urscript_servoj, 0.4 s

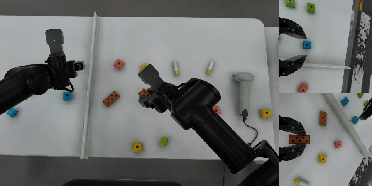R joints -36 -23 45 -92 -26 63 7, 467 -42 51, 35 36 -87, 72 -69 0, 31. L joints -74 41 -95 -76 115 16 44, 571 243 74, 48 7 -87, 16 -99 1, 52. Camera 116 -23 1155, 31 1 -95, 2 -100 0
servoj([-0.6345, -0.3971, 0.7906, -1.6142, -0.4522, 1.0915, 0.1278]) # right
rq_move(175) # right
servoj([-1.2979, 0.7240, -1.6575, -1.3193, 2.0116, 0.2734, 0.7595]) # left
rq_move(120) # left

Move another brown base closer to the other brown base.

servoj([-0.6380, -0.3961, 0.7895, -1.6073, -0.4525, 1.0905, 0.1293]) # right
rq_move(206) # right
servoj([-1.3011, 0.7289, -1.6672, -1.3118, 1.9935, 0.2735, 0.7433]) # left
rq_move(121) # left
